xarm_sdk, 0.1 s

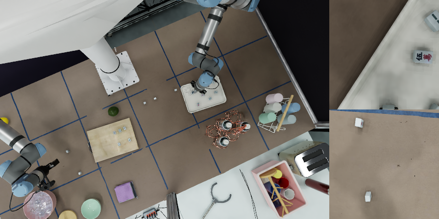R 425 -621 146, -26 -2 -97, 7 -100 0, 88. L 369 494 21, 0 0 -100, 90 43 0, 16. Camera 521 155 1396, -8 4 -100, 42 91 0
right.set_servo_cartesian([424.6, -621.3, 145.8, -180.0, 14.9, 4.0])
right.set_gripper_position(850)
left.set_servo_cartesian([368.6, 493.9, 21.3, -180.0, 0.1, 115.7])
left.set_gripper_position(151)

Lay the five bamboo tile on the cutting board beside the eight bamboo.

right.set_servo_cartesian([424.6, -621.2, 145.8, -180.0, 14.9, 4.0])
left.set_servo_cartesian([371.9, 474.8, 61.6, -180.0, 0.1, 112.0])
left.set_gripper_position(0)
